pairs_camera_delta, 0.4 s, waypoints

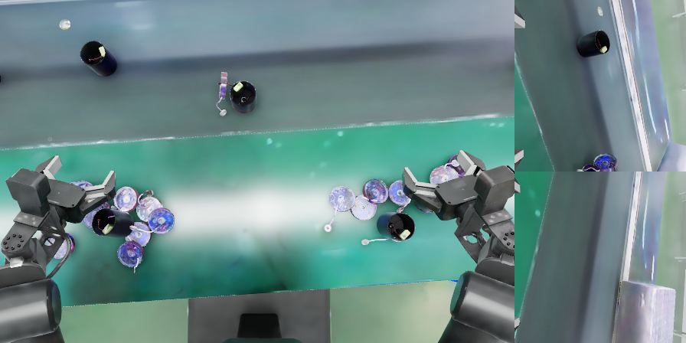R 334 -25 692, -24 -73 64, 96 -29 2, 104. L -334 -17 708, 19 -73 66, 96 27 1, 104. Camera 866, 0 -10 -99

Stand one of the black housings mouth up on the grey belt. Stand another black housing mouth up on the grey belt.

R: position x=+57 y=+73 z=+28 rotation rx=-5.3 ry=+1.0 rz=-1.7 grip=-11 | L: position x=-10 y=+107 z=+14 rotation rx=-4.6 ry=+0.8 rz=+6.6 grip=-10
